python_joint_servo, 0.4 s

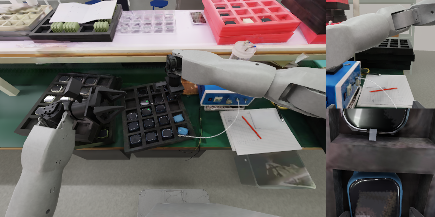R joints -75 -25 90 84 7 -42 80, 608 14 43, 1 0 -100, 95 30 1, 43. L joints -10 34 12 -123 49 20 70, 398 191 275, 11 -98 18, -99 -11 0, 54. Torso joints -397. Base. Head 0 58. Camera 164 61 596, 54 1 -84, 0 -100 -1
right.servo_j([-1.313, -0.437, 1.573, 1.458, 0.119, -0.725, 1.390])
right.gripper.move(0.043)
left.servo_j([-0.175, 0.601, 0.218, -2.144, 0.856, 0.349, 1.222])
left.gripper.move(0.054)
torso.move(-0.397)
base.move(0.000, 0.000, 0.000)
head.move(0.000, 1.008)

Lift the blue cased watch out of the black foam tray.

right.servo_j([-1.310, -0.437, 1.573, 1.458, 0.119, -0.725, 1.388])
head.move(0.000, 1.006)
